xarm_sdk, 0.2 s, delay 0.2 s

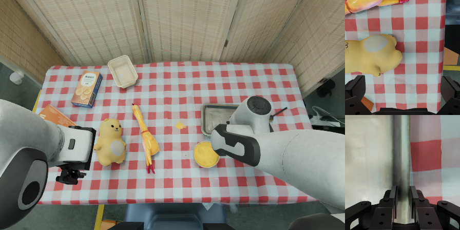R 485 -253 43, 0 0 -100, -100 6 0, 14. L 332 252 319, 1 0 -100, -100 0 -1, 85. Camera 246 -14 864, 38 2 -92, 2 -100 -2
right.set_servo_cartesian([485.4, -252.9, 43.1, -179.7, 0.2, -93.2])
right.set_gripper_position(139)
left.set_servo_cartesian([332.1, 252.3, 318.9, -179.2, 0.1, -90.3])
left.set_gripper_position(850)

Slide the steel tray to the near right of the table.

right.set_servo_cartesian([454.2, -273.3, 43.6, -179.8, 0.3, -103.3])
right.set_gripper_position(0)
